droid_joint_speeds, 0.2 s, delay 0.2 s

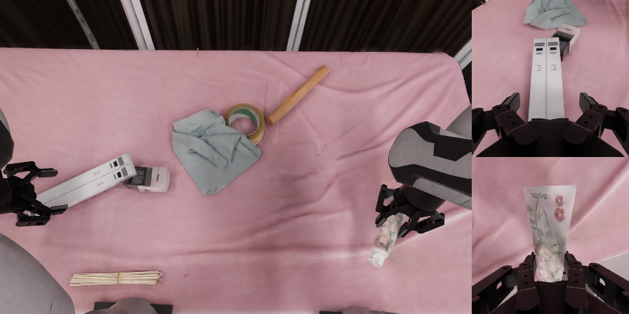R joints -15 -11 -1 -163 5 128 -38, 239 -308 99, -38 19 -90, -46 -89 1, 37. L joints -2 20 55 -147 -61 110 121, 296 439 75, 32 -64 -70, -89 -45 0, 84. Camera 88 31 871, 36 0 -93, 4 -100 1

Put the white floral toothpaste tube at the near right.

[-0.02, 0.19, -0.04, -0.06, -0.04, 0.24, -0.05, 1.00, 0.15, -0.09, -0.12, -0.01, 0.08, 0.07, -0.03, 0.01]
